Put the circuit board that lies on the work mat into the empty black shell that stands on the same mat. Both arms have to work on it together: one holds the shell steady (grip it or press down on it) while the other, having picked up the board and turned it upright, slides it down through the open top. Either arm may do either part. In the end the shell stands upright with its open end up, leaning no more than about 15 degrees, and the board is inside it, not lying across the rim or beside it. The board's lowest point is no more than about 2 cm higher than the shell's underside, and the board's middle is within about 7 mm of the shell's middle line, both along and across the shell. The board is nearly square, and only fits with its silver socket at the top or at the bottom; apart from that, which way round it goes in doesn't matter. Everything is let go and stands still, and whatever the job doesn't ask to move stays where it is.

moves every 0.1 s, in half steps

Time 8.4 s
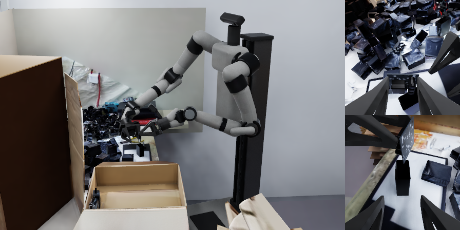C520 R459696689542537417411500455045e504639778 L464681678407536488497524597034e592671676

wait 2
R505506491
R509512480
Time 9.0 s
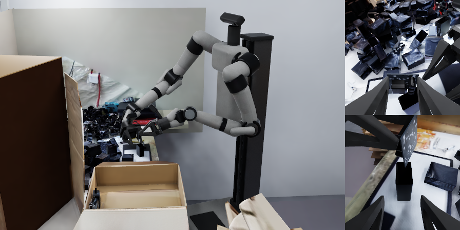C520 R461698685543538418412501453045e504640775 L464681678407536489497524597034e592671677

R515518463 Le504506529
R513512471
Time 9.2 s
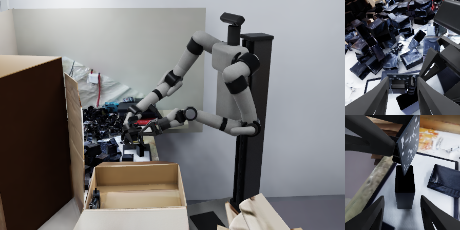C520 R463700682544538418412501453045e505641772 L464681679407536489498523597034e592672679

R507506481
R502506488
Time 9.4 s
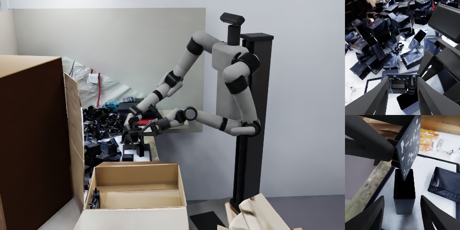C520 R464701680544538418412501453045e505642771 L464681678407536489497523597034e592672679

R500504494500502500470
R499500496500502500470 Le500504517
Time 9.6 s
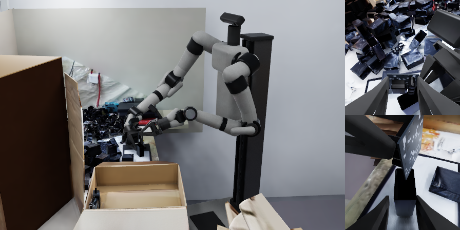C520 R464701680544538418412501453028e505642771 L464681678407536489497524597034e592672679

R497498497500502500483 Le501502515
R496498499500502500493
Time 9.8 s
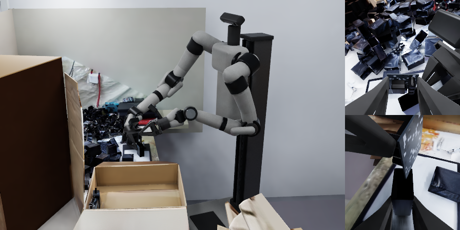C520 R464701680543538418412501453023e505642771 L464681678407536488497523597034e592672681

R496498499500502500493
R494496498500502500493
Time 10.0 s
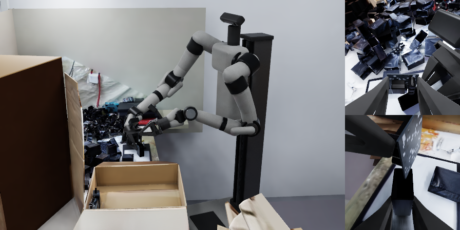C520 R464701680543538418411501454023e505642771 L464681678407536488497523597034e592672681

R499494497499508502490 L501502503
R501494498500516500490 L501504503
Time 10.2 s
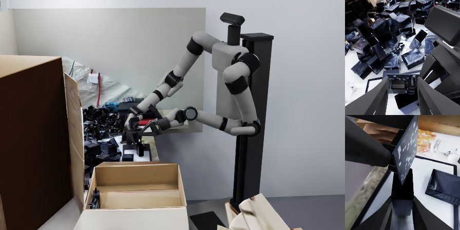C520 R463700678540538416410499457023e505642773 L464681678407536488497523597034e592672681

R503498503501522498490 L501506504
R502510513503528499490 L501508504
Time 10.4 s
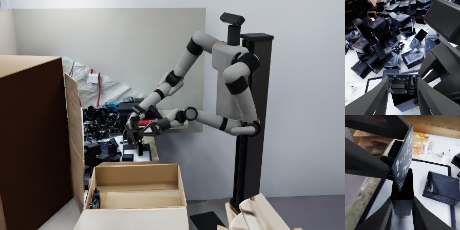C520 R463699678532538413407499465023e506642777 L464681678407536488497523597034e593672681

R507510511501530498490 L500508506
R507508509501530496490 L500510506e504502518
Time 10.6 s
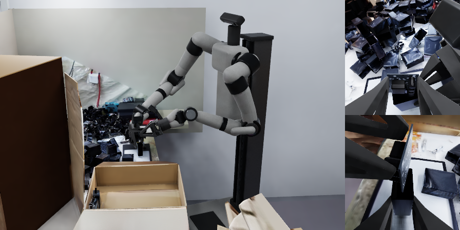C520 R464699678523538410403499475023e508642782 L464682678407536488497524597034e593672682

R505508508501528496490 L499510504e503504520
R504506508501528498490 L501510504
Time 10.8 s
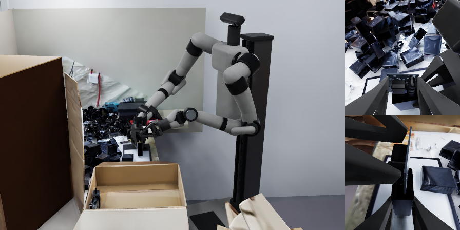C520 R464699679514537408401499485023e510642785 L464683679407536488497523597034e593673683

R504508506501524498490 L501508503
R509512505501520498490 L499508502
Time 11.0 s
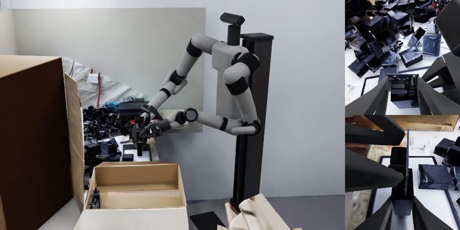C520 R464700679506537407400498493023e511643787 L464683679407536488497523597034e593673684

R505510504501512498490 L498506499
R505506504 L500504500
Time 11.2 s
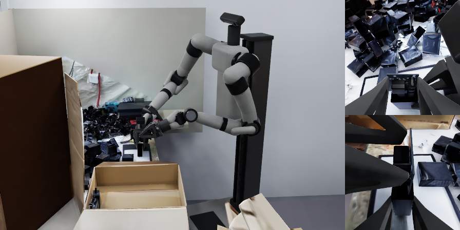C520 R465700679503537407400498496023e512643788 L464684679407536488497523597034e593673684

hold
hold
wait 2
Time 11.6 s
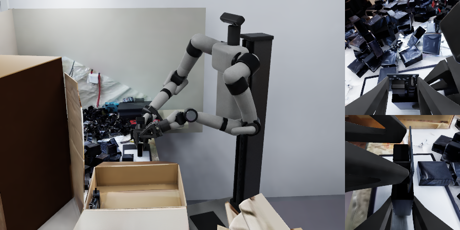C520 R464701679503537407400499496023e512643788 L464684679407536488497523597034e593673684

hold
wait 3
L499504496502502501490
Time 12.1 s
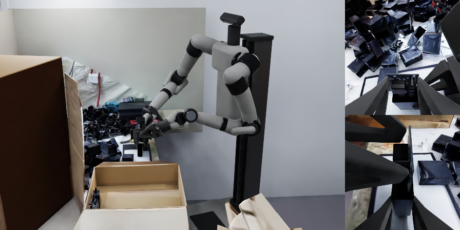C520 R465701680503537407400499496023e512643788 L464684679407536489497523597034e593673684

L498506493502504501490
L500508489
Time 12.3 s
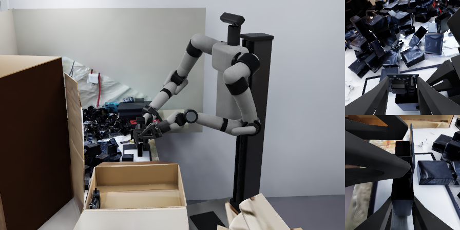C520 R465701680503537407400499496023e512643788 L464684678407535489497523597034e593673684

L499508497503504499490
L501508498
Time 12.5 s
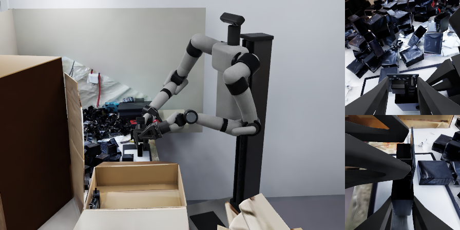C520 R465701680503537407400499496023e512643788 L464685677407536490498523597034e593673683

L501508498
L499510502
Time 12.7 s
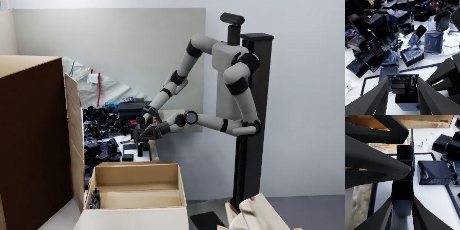C520 R465701680503537407400499496023e512643788 L464685677407536491499523597034e593673683

L499514502
L500510500
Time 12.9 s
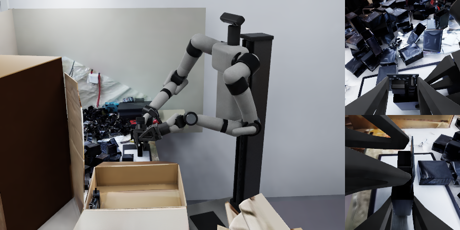C520 R465701680503537407400499496023e512643788 L464687678407536491499523597034e593673683

L501506503
L501502509
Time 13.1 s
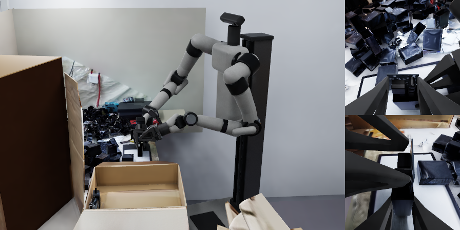C520 R465701680503537407400499496023e512643788 L464687678407536491499523597034e594673683

L502504511
L501504509
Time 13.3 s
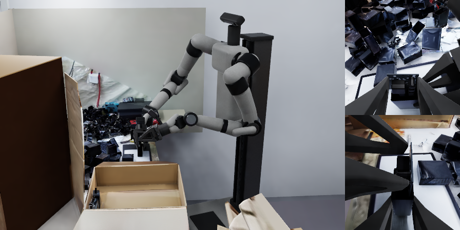C520 R465701680503537407400499496023e512643788 L464688678407536491500523597034e594673684

L500504511
L500506506504500501490
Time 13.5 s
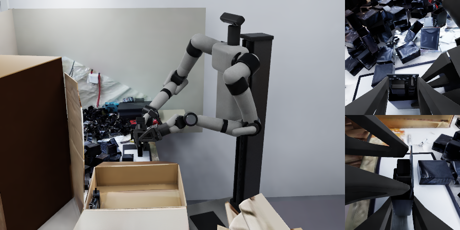C520 R465701680503538407400499496023e512643788 L464688679407536492500522598034e594673684

L501508503508500501490
L502508501509500499490
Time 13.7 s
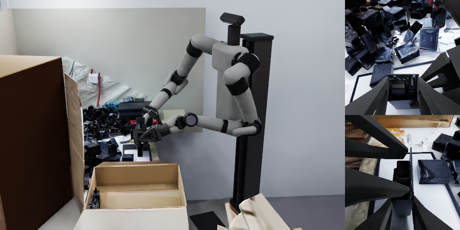C520 R465701680503538407400499496023e512643788 L464689679407536492499520598034e594673685

L501508498511500500490
L499508497513500500490
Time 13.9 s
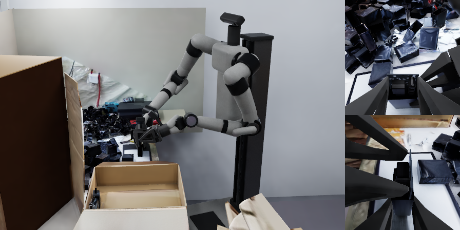C520 R465701680503538407400499496023e512643789 L464689679407536493499517599034e594673685

L499510496515500499490
L501508496511500500490
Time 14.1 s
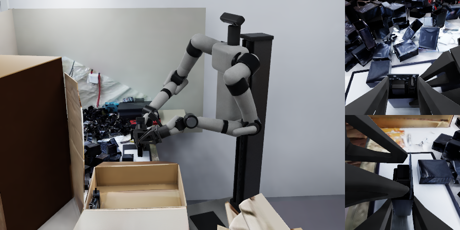C520 R465701680503538407400499496023e512643789 L464690679407537495499513599034e594673686

L501506496511500500490
L501508496513500500490
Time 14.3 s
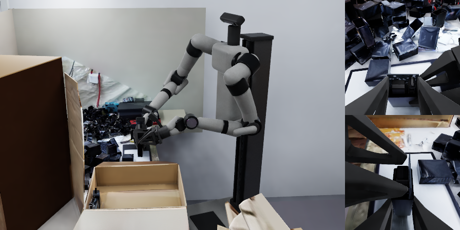C520 R465701680503538407400499496023e512643788 L464691678407537496499509600034e594673687

L501508492513500500490
L500508494513500500490
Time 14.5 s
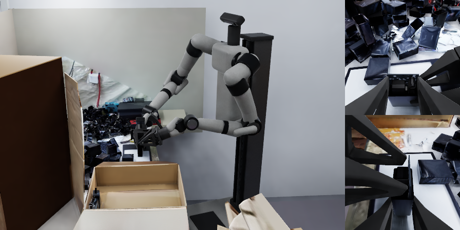C520 R465701680503538407400499496023e512643788 L464692678407537498500505600034e594673687

L499508496511500500490
L499510496506500500490
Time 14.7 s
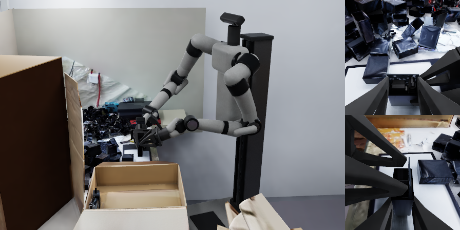C520 R465701680503538407400499496023e512643788 L464692677407537499500502600034e594673688

L499508496
L501506496
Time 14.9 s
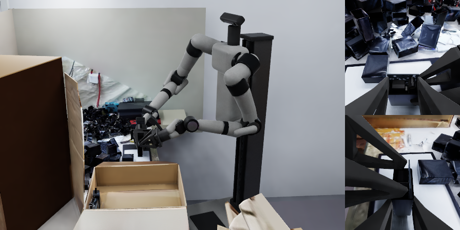C520 R465701680503538407400499496023e512643788 L464693677407537500500501600034e594673688

hold
hold
hold
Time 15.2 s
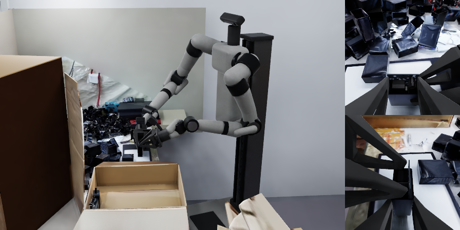C520 R465701680503538407400499496023e512643788 L464693677407537500500501600034e594673688

L499500497502500501514
L499500497500500500510
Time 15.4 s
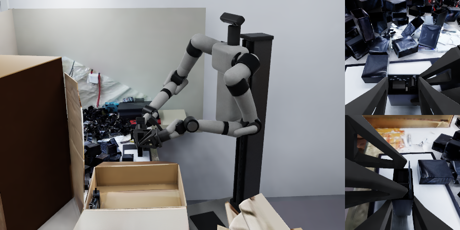C520 R465701680503538407400499496023e512643788 L464693677407537500500501600040e594673688

L501500498500498500506
hold
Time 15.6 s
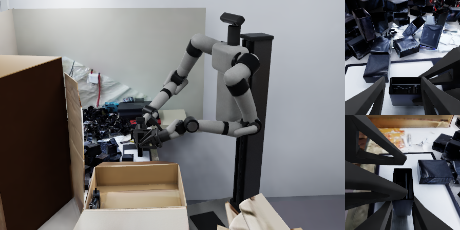C520 R465701680503538407400499496023e512643788 L464693677407537499500501600043e594673688

hold
hold
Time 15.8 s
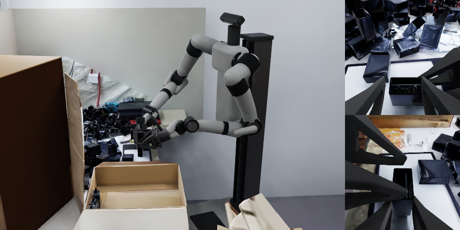C520 R465701680503538407400499496023e512643788 L464693677407536499500501600043e594673688

R500500500500500500524 L504494501
R501500498500500500524 L506486500
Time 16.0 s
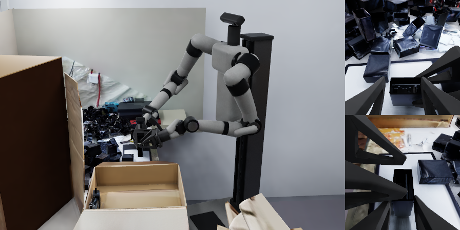C520 R465701680503538407400499496035e512643788 L464693676407536499499500600043e595673688

R500500500500500500518 L519470500
L529460502
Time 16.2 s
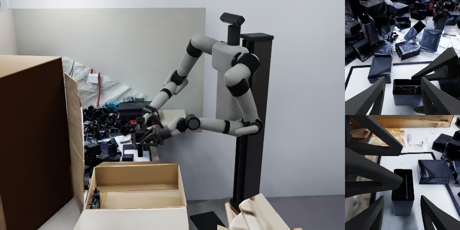C520 R465701680503538407400499496045e512643789 L466689676407536499499500600043e596673688

R499494515 L540460506
R499488527 L545464506
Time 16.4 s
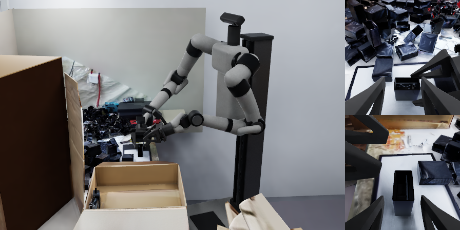C520 R465700681503537407400500496046e512643790 L470684676407536499499500600043e600673688

R498478548 L541472504e536492483
R497470561 L530480505e528492480
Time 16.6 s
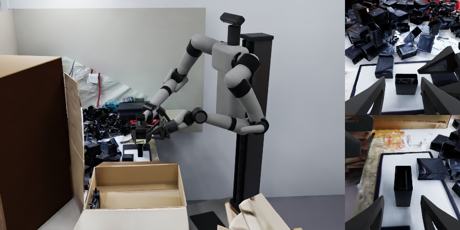C520 R465697686503537407400500497046e512640794 L473681676407536499499500600043e603672687

R497468554 L518494504
R497468544 L508500503
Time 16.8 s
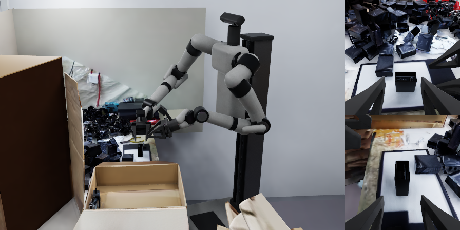C520 R464694691503538408400500497046e512637799 L475681677407536499499501600043e604672686

R501480522
R502492507
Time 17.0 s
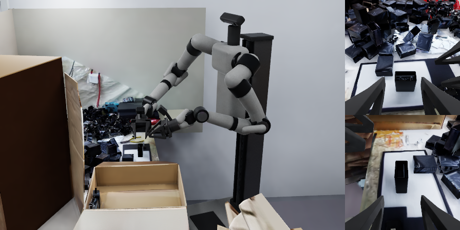C520 R464693693503538408400500497046e512635800 L475681677407536499499501600043e604672686

hold
hold
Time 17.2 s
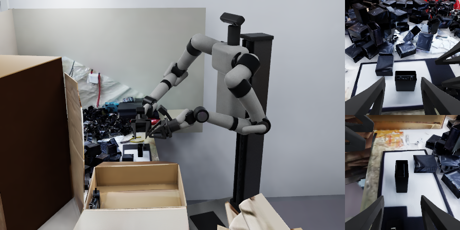C520 R464693693503538408400500497046e512635801 L475681677407536499499501600043e604672686

hold
hold
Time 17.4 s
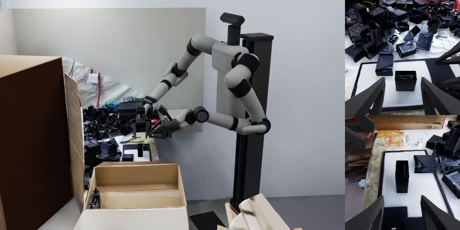C520 R464693693503538408400500497046e512635801 L475681677407536499499501600043e604672686

hold
hold
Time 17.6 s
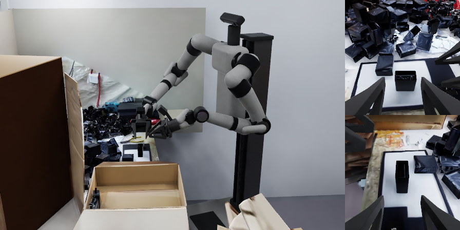C520 R464693693503538408400500497046e512635801 L475681677407536499499500600043e604672686

hold
hold
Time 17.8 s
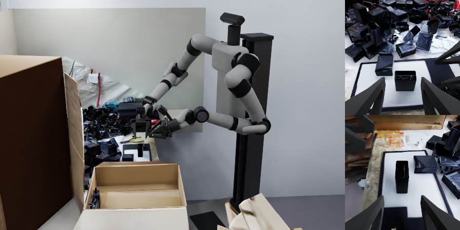C520 R464693693503538408400500497046e512635800 L475681677407536499499500600043e604672686

hold
hold
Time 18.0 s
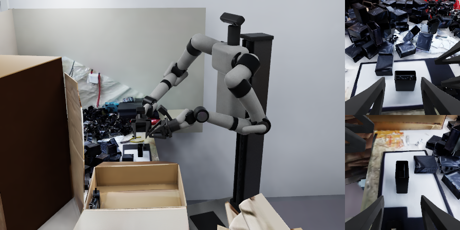C520 R464693693503538408400500497046e512635800 L475681677407536499499500600043e604672686

hold
hold
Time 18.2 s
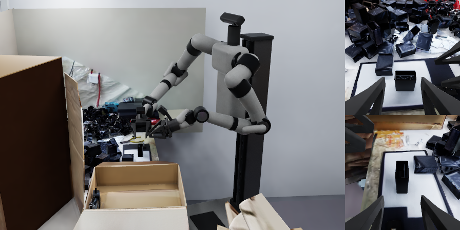C520 R464693693503538408400500497046e512635800 L475681677407536499499500600043e604672686

hold
hold
